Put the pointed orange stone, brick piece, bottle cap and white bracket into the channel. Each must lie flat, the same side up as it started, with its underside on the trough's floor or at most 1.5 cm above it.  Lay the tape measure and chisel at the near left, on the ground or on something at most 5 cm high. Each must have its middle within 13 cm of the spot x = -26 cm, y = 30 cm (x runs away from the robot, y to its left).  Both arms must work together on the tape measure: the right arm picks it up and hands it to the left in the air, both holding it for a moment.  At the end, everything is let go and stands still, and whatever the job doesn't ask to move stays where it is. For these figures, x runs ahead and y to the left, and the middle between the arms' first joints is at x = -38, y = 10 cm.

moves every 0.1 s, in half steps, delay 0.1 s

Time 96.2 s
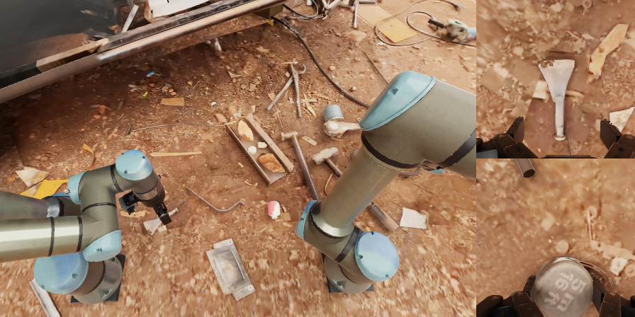C558 R625731391500600500430500429064 L436718329500600500447500585088

R500482500
R502472500
R502468500
R502464502
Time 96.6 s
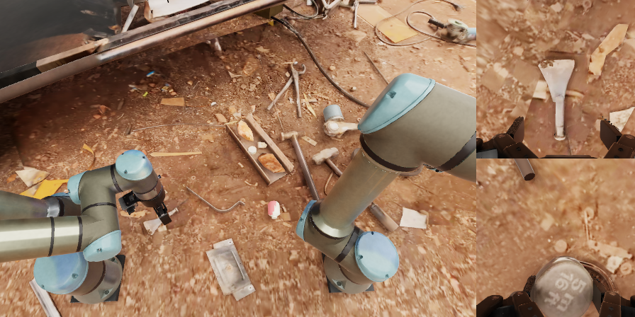C558 R625728391499600500430499429064 L436718329500600500447500585088

R502464502
R500464502
R500466500
R500476500
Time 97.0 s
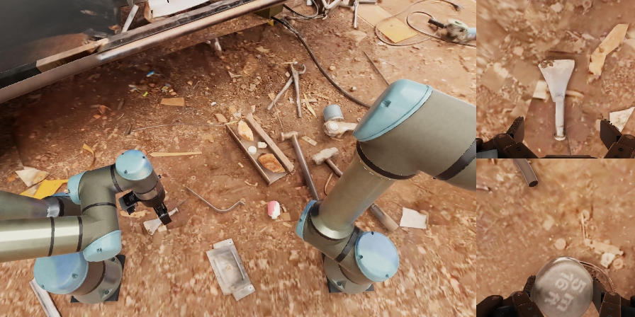C558 R625722391499600500430499429064 L436718329500600500447500585088

R502476500
R502472500
R502462502
R502464500
